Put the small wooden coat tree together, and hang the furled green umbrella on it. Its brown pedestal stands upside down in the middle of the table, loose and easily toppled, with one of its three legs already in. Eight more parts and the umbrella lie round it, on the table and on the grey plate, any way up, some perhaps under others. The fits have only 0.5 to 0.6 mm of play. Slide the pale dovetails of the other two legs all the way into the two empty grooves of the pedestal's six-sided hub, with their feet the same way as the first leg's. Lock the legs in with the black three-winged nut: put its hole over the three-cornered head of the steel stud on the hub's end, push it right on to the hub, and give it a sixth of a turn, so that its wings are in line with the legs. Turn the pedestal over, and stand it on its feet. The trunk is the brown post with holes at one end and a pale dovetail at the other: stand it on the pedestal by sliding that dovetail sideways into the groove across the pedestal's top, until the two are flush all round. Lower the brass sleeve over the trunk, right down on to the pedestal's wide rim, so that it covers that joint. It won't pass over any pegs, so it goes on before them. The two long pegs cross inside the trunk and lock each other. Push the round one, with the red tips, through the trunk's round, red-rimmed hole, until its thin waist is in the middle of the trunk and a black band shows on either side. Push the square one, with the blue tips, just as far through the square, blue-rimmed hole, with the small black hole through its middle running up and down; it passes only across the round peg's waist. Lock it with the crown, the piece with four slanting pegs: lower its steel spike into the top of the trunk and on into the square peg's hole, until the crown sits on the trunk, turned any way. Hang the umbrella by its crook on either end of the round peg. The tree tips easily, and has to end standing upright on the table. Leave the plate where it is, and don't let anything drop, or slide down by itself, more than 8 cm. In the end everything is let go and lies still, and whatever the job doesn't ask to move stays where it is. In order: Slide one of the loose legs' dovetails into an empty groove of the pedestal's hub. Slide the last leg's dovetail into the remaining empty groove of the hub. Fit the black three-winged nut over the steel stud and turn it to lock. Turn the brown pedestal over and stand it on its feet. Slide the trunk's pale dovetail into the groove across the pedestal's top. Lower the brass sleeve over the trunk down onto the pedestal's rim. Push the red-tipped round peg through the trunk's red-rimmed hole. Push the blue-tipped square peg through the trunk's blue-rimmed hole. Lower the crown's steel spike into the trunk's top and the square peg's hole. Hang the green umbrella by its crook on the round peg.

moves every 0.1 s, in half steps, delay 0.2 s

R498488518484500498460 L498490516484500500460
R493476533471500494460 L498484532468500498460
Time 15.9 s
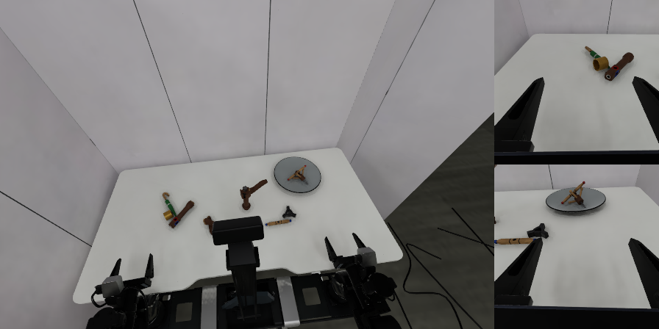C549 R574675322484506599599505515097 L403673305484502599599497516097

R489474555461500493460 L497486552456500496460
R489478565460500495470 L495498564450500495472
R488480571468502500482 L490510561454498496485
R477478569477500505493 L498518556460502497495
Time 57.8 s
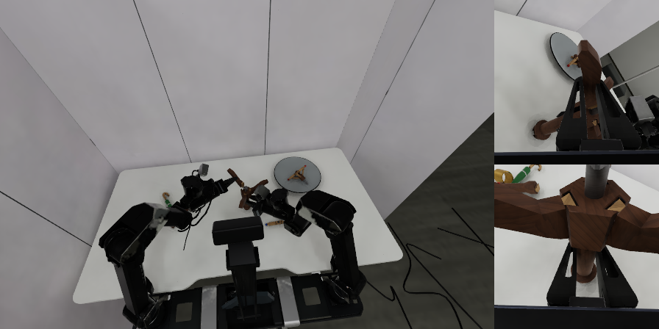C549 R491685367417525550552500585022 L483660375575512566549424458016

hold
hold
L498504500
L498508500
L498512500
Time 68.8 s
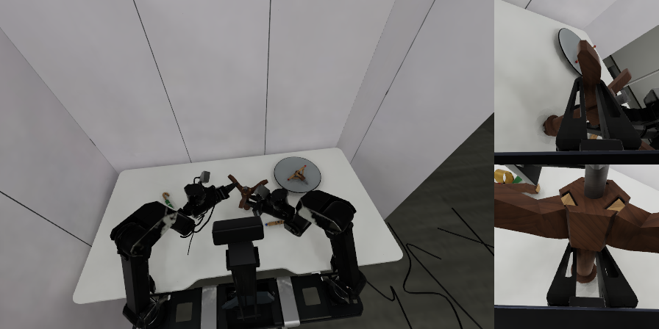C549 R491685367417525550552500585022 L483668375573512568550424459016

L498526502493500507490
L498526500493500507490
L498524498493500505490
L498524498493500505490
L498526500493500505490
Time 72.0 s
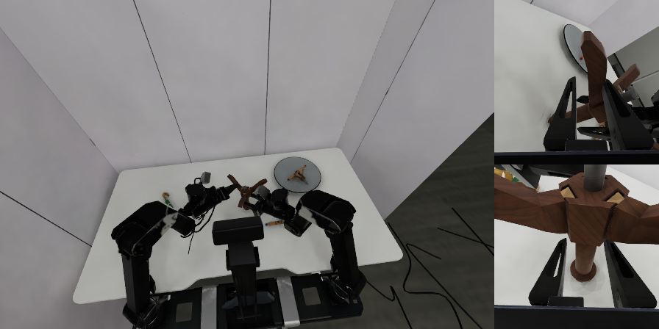C549 R491685367417525550552500586043 L483670375572515568552424461029

hold
hold
R509496493 L478496481502502500500
R520492489 L457496460504502503500
R526490487 L444496452
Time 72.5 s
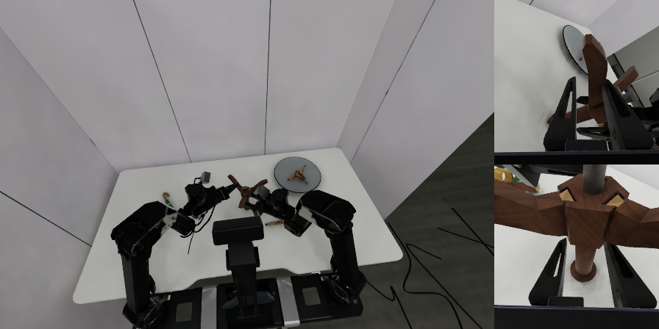C549 R492685367417526550552500586043 L483670374573514567551424459029

R543486482502502498500 L454498453511510512500
R558488475501502496500 L461504456521518521500
R570498491498502484482 L475512472521518521518
R573510510498504471482 L486518484520518519518
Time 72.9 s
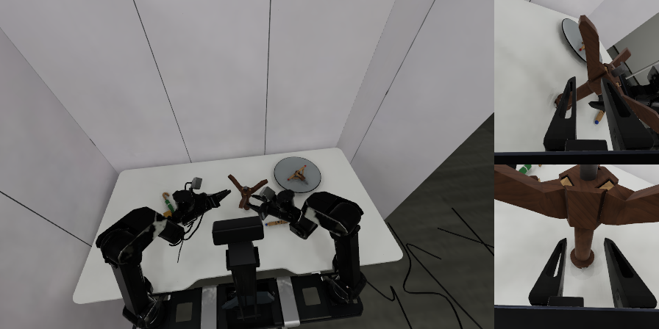C549 R499684363418527550552500585043 L474670365577515563554433449029

R552508515497506479489 L495516493513512512510
R551502509496504481500 L498520498511510512500
R562508502495500475500 L503524496516514516500
R562504502495502479500 L502522498512512514500
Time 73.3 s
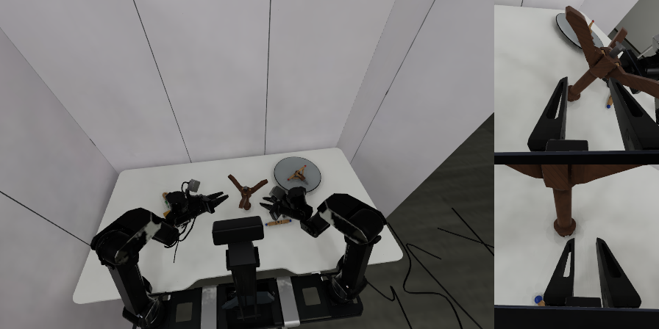C549 R511687364424542550552494585025 L473671362581515557555447435046

R561498494494502483500 L502522498511512512500
R567502485491500481500 L506522499515514512500
R569500481491500481500 L506522501515514512500
R566494475490500483500 L510524503515514512500
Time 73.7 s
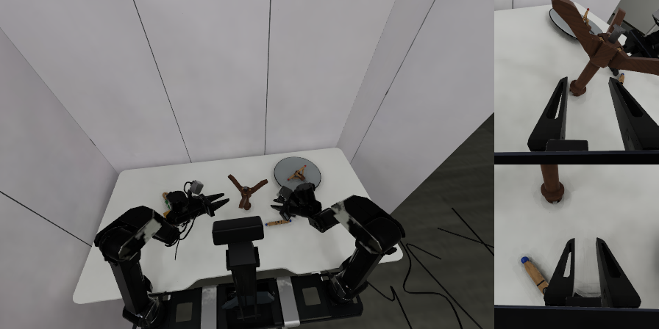C549 R524690362432557546551491586025 L474674361585516550552461424046

R565494466488500484500 L511522506517514512500
R564492462490498485500 L512524504515514512500
R539492479495500491500 L508518503507508507500
R540504489489502494500 L512520504507508505500
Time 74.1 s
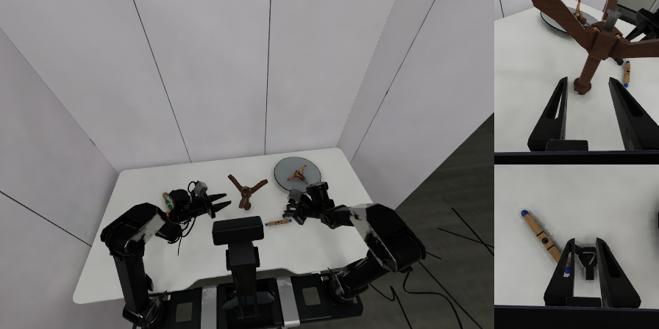C549 R537690355439569539548492588025 L476677361588517544547476415046

R550520489483498492500 L520520503513512508500
R556526489481500491500 L522524503513514510500
R543518494487502494500 L518520500509510507500
R522508499494502497500 L522520503507508505500
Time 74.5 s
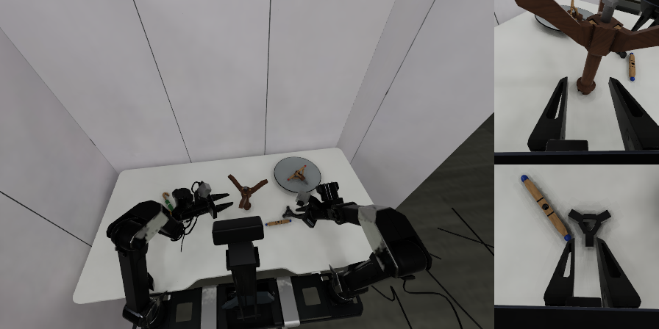C549 R546693352442575532546498589025 L479679362590518539542487410046

R506500501 L527520506507508505500
L527520506507508505500
L522518505505506505500
L518518502503506504500
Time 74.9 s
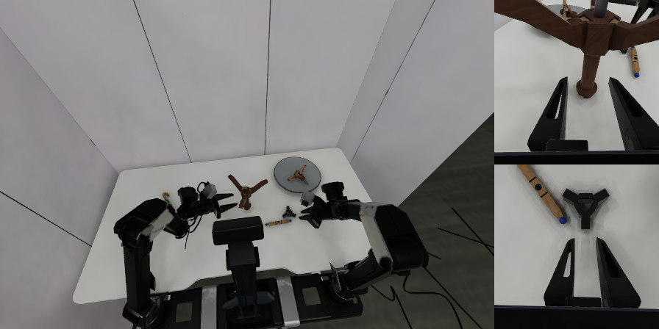C549 R548694352443577531547500588025 L483681363592518536537494407046

L516514502504504503500
L516514502504504503500
L516514502504504503500
L516514504504504503500
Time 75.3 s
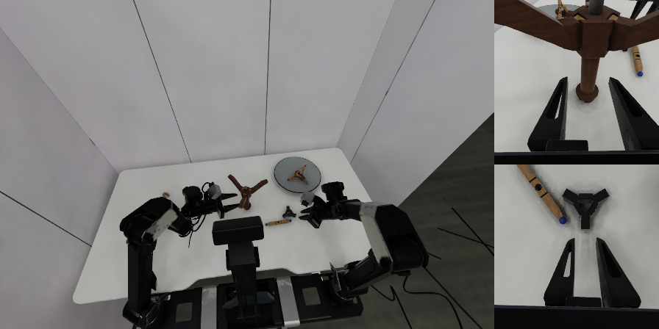C549 R548694352443577531547500588025 L486683364592519534535499406046

L510512503
L504510501
L500506500
L500506500
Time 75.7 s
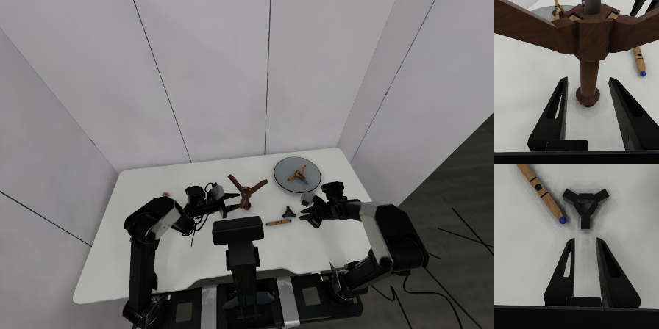C549 R548694352443577530547500588025 L488684364593519533533501406046

L502506500
L500506500
L500506498
hold
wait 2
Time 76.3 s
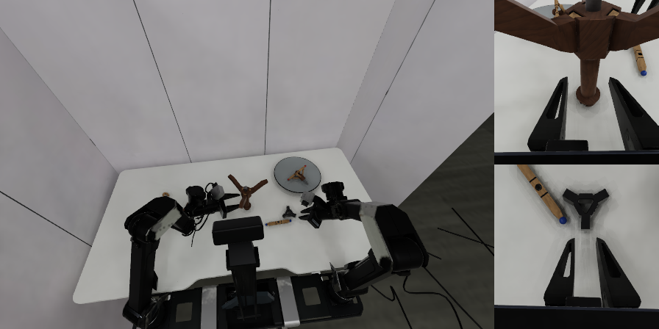C549 R548694352443577530547500588025 L488684364593519532533501406046

hold
R491510505 L512500504
R485518508 L521500507
R483522506 L526500505500500498500
R486520502 L522502505
R490516501500498502500 L516502504
R492514501 L513500506
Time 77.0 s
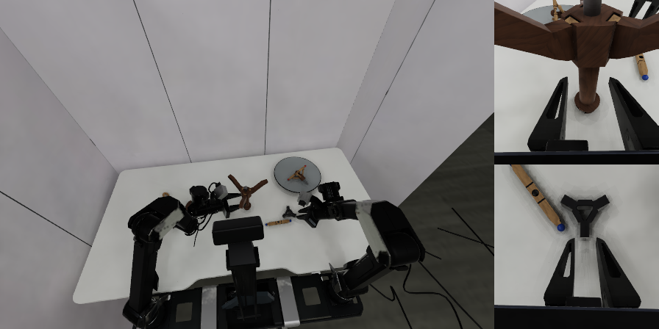C549 R546696354443576531547499588025 L492685365593519532533501406046

R492516501 L513500506500500498500
R490514503 L513502506
R490514501 L513502506
R494510499 L508500503
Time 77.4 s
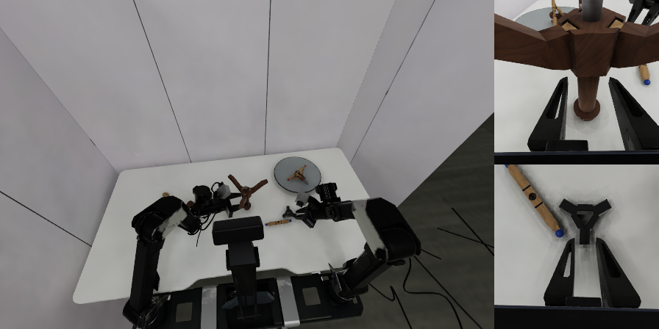C549 R544698355442575531546499589025 L494685366593518532532501405046

R498506498 L504498501
R500504498498500500475 L500500502500498498460
R500504498498500500475 L500498502500498498460
R500502500500500500488 L500500500500500500469
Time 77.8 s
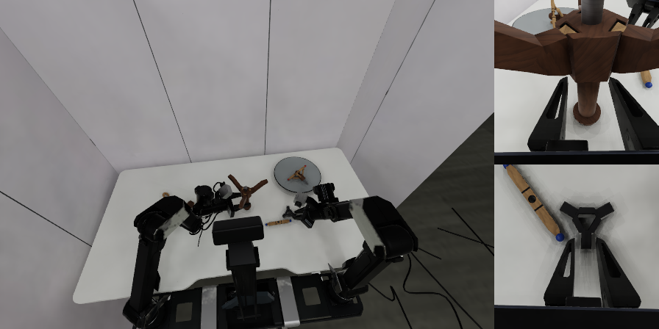C549 R543699355442575531546499589012 L495685366593517532533501406032

R500502500500500500491 L500502498498500500479
R500504498498500500491 L500502500498500500479
R500502498498500500491 L500502500500500500479
hold
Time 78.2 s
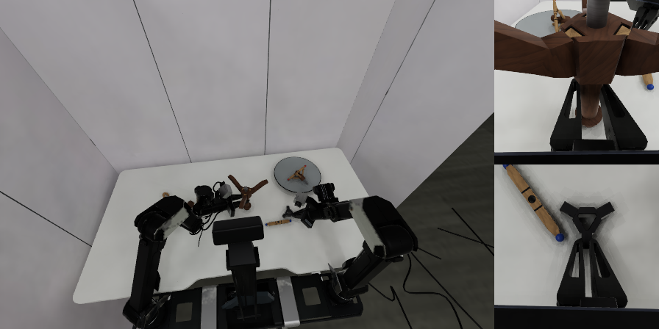C549 R543699355442575531546499589010 L495684366593517533533501406022

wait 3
R496472501 L500496500500502500490
R494442501 L498490500500506500490
R491432505502500498491 L498488500500506500490
R475430509504502497491 L498490502500508500490
R459434505503504496491 L498494500500510500490
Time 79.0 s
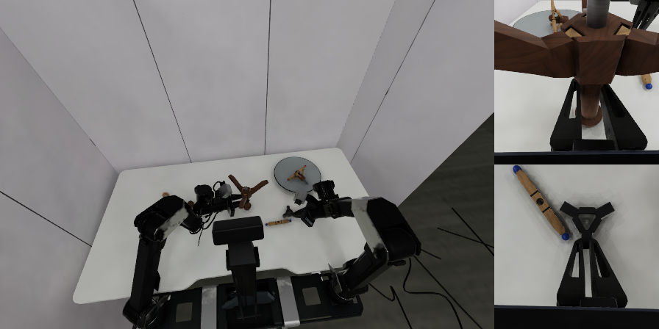C549 R543693354443577529546501589010 L495684366594517531531501405022

R449430501503502494491 L498494502500510500490
R462448501 L499492504500506498490
R462446495504498499491 L499492504502508498490
R461442487502504498491 L499492504502510498490
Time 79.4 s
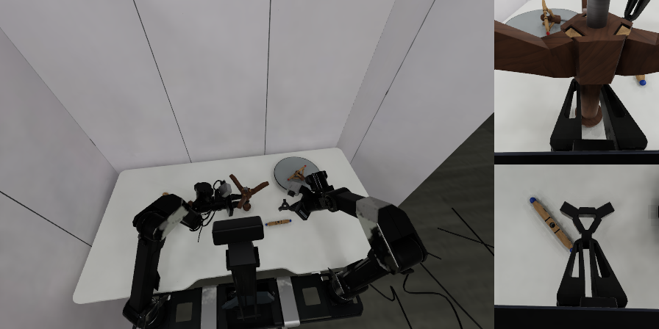C549 R535682355447580530549500587010 L495684365595518524525500403022

R454428484504502499490 L499492504502512498490
R465444489 L499492504502508498490
R470446484506502501490 L499492504502506498490
R469440476506506501490 L499492504502508498490
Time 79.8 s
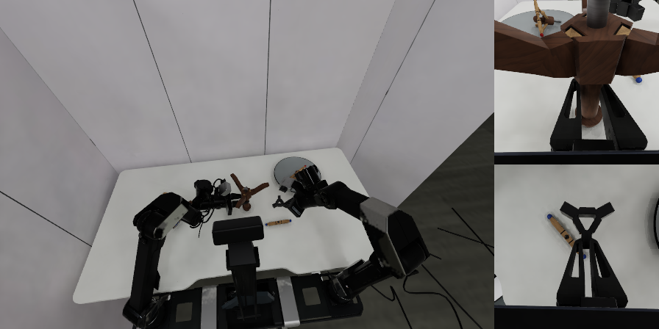C549 R529672352451581531551499586010 L495684365597518517518499402022

R462426469508502503490 L499492504502510498490
R473444478506500503490 L499492504502506498490
R470446480505504505490 L499494504502504498490
R469440478505510505490 L499494504502506498490
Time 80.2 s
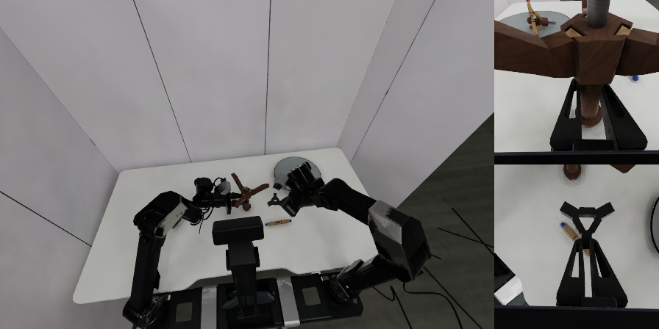C549 R524663348453581534555497583010 L495684365598517512512499401022

R459428474505508505490 L499494504502508498490
R472450482503504504490 L499494504
R458472509503508504490 L501496504
R447486531503520504490 L501500504
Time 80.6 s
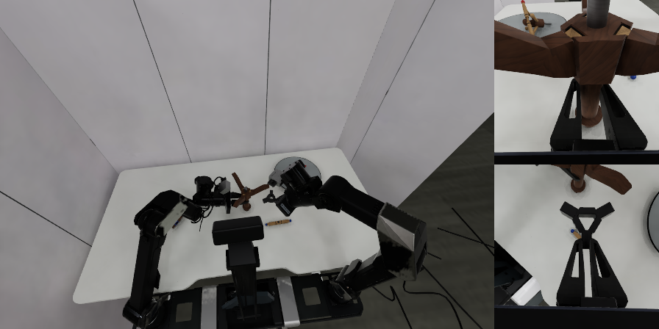C549 R519652344454580539561497579010 L495684365598517508508499400022

R430486541503522506490 L499504504
R454492524501512504490 L500504502
R458500525501510504490
R455504532501516504490
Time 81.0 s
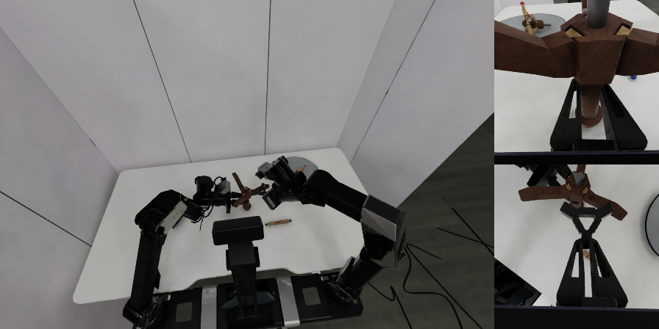C549 R509651350459579546571497570010 L495684365598516508508501400022

R449508537503514504490
R456510530501512504490
R471502518501508504490
R480504511
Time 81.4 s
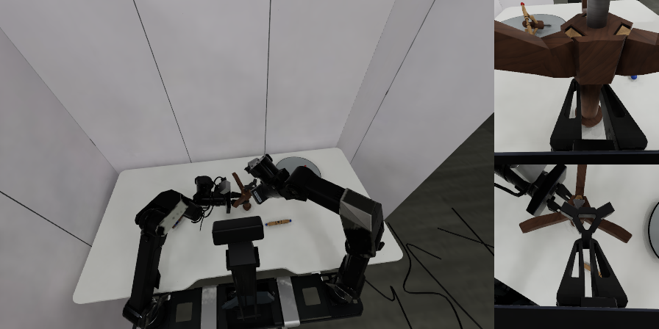C549 R502654357463578550579498561010 L495684365598516508508501400022

R485510508501504504490
R487512508501504504490
R489514505500502502490
R491510505502504502490
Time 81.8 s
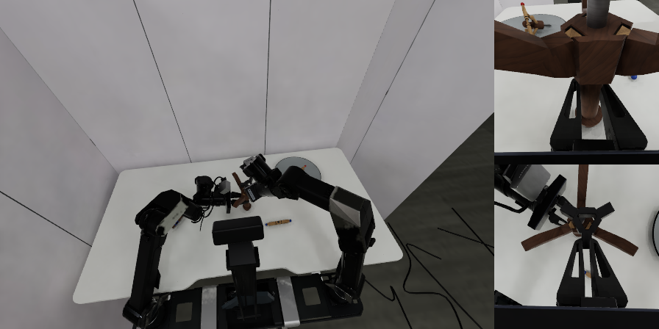C549 R499655359463577552581499559010 L495684365598516508508501400022

R491508505
R489510505
R489510505500502502490
R494506503
